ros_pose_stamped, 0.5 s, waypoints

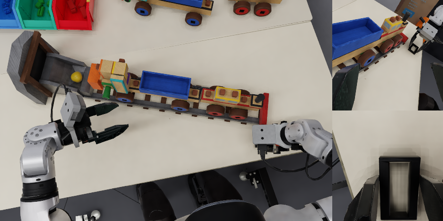R 194 -228 14, 4 27 -96, 98 -19 -1, 36. L 291 143 194, 20 -95 -23, -85 -29 44, 64. Camera 138 62 822, 23 -4 -97, -17 -98 0
right_pose: {position: {x: 0.1937, y: -0.2279, z: 0.0142}, orientation: {x: -0.765, y: -0.630, z: -0.101, w: 0.091}}
right_gripper: {position: 0.0358}
left_pose: {position: {x: 0.2910, y: 0.1431, z: 0.1941}, orientation: {x: 0.710, y: -0.337, z: 0.377, w: 0.491}}
left_gripper: {position: 0.0636}

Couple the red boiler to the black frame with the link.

right_pose: {position: {x: 0.1935, y: -0.2285, z: 0.0299}, orientation: {x: -0.765, y: -0.630, z: -0.101, w: 0.091}}
right_gripper: {position: 0.0000}
left_pose: {position: {x: 0.2911, y: 0.1430, z: 0.1939}, orientation: {x: 0.710, y: -0.337, z: 0.377, w: 0.491}}
left_gripper: {position: 0.0640}
